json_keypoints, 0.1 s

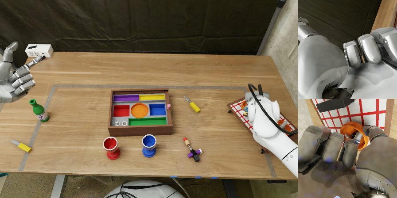R 546 -451 81, -13 -25 -96, -81 59 -5, 3, tips -56 -159 222, -54 -169 222, -31 -147 129, -10 -149 125, 9 -156 118. L 525 339 442, 53 -75 40, 45 -15 -88, 95, tips -64 112 217, -67 226 217, -20 150 122, 1 151 118, 20 157 110. Camera 26 -13 889, 59 0 -80, -1 -100 0
{"right": {"points": [561.0, -420.5, 196.1, 554.8, -457.6, 81.6, 536.2, -443.9, 80.5], "thumb": [-56.0, -158.6, 221.5], "index": [-54.2, -168.6, 222.4], "middle": [-30.8, -146.7, 129.5], "ring": [-10.0, -148.7, 125.4], "little": [9.2, -155.7, 117.5]}, "left": {"points": [461.2, 428.9, 394.0, 550.5, 330.3, 390.9, 499.0, 347.4, 492.2], "thumb": [-64.2, 111.5, 217.3], "index": [-67.3, 225.7, 216.6], "middle": [-19.9, 149.5, 121.8], "ring": [0.9, 151.3, 118.1], "little": [20.3, 156.8, 109.6]}}

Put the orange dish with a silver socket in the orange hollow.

{"right": {"points": [563.9, -416.9, 224.8, 558.8, -453.3, 110.1, 542.6, -441.6, 108.8]}, "left": {"points": [461.3, 428.9, 394.0, 550.6, 330.3, 390.9, 498.9, 347.4, 492.2]}}
